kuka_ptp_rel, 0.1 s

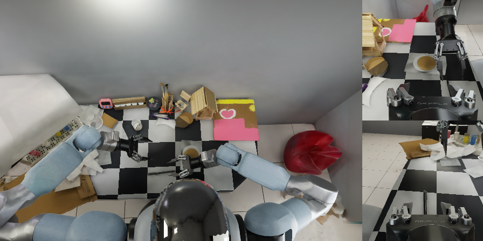R joints -31 38 -36 111 26 -9 -37, 263 59 66, -8 86 -50, 100 10 1, 59. L joints 3 -11 46 -112 -42 9 52, 337 136 148, 0 -75 -67, -100 0 0, 79. Camera 47 17 1197, 38 -2 -92, -4 -100 1

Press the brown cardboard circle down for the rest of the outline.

R: PTP_REL {A1 -0.58, A2 -0.05, A3 1.16, A4 0.33, A5 -0.30, A6 -0.33, A7 -0.54}
R: GRIP(59.9)
L: GRIP(79.8)
